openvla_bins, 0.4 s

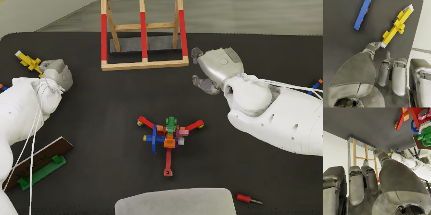R 92 -101 872, -30 -3 95, -3 100 2, 30, tips -50 -71 197, -46 -108 197, -28 -73 100, -8 -77 94, 10 -85 84. L -350 -93 1048, -57 -18 81, 60 -75 26, 33, tips -51 72 195, -49 114 193, -28 77 99, -7 79 94, 11 85 83. Camera 1015, 0 -32 -95

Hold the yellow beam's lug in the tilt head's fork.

128 128 128 128 128 128 86 128 128 128 128 128 128 128 128 128 128 128 128 128 128 128 125 126 132 128 129 128 86 128 128 128 128 128 128 128 128 128 128 128 128 128 128 128
